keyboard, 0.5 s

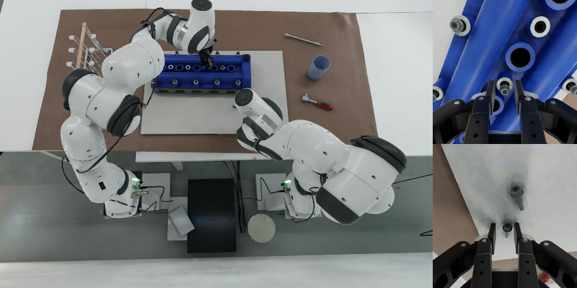R 221 1125 432, 37 93 5, 7 -8 99, 27. L -53 1035 688, -1 100 0, -47 0 88, 27. Camera 1149, 0 96 29, 100 0 0

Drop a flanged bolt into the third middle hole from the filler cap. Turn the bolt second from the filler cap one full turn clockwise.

-
